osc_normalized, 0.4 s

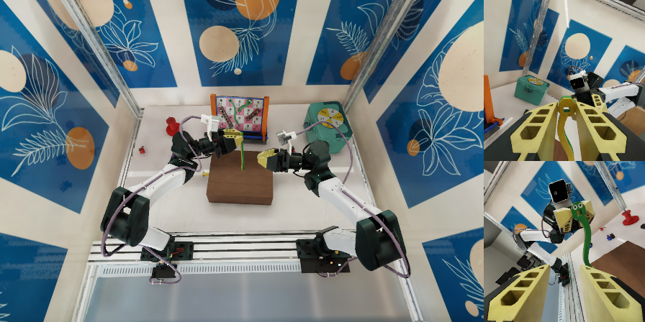R 244 -58 304, 8 100 3, 73 -4 -69, 39. L 311 13 341, 20 -97 15, -90 -11 43, 23. Camera -146 7 973, 50 0 -87, -2 -100 -1

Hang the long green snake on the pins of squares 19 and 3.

[0.000, 0.000, 0.000, 0.000, 0.000, 0.000, 0.17, -0.081, -0.046, -0.003, -0.013, -0.003, -0.075, 1.00]
